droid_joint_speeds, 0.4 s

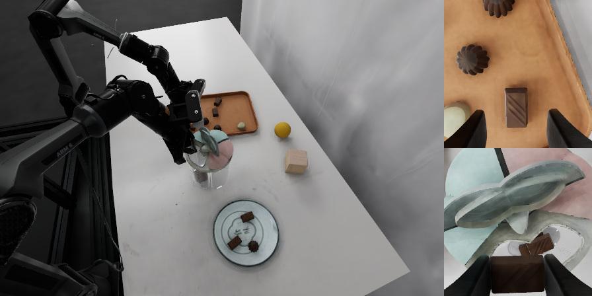R joints 41 96 -81 -15 60 57, 318 -61 187, 42 4 -91, -11 -99 -9, 35. L joints -14 101 -64 -6 40 14, 351 143 73, 25 -15 -96, -52 -86 0, 40. Camera 282 -425 681, 18 54 -82, 95 -32 0

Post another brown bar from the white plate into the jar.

[0.00, 0.00, 0.01, 0.00, -0.01, 0.01, 0.75, 0.00, 0.01, 0.00, 0.00, 0.00, 0.00, 0.61]
